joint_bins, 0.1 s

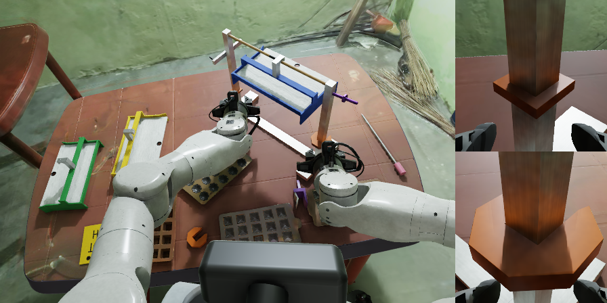R joints -31 -43 -5 -108 87 -3 -61, 508 -120 68, 85 4 -53, 5 -100 1, 46. L joints 24 -74 7 -47 -93 -8 34, 722 135 68, 93 4 -37, 4 -100 0, 47. Camera -4 -11 851, 54 17 -82, 9 -99 -14

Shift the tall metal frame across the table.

128 127 128 129 128 128 129 141 128 127 128 131 128 128 126 144
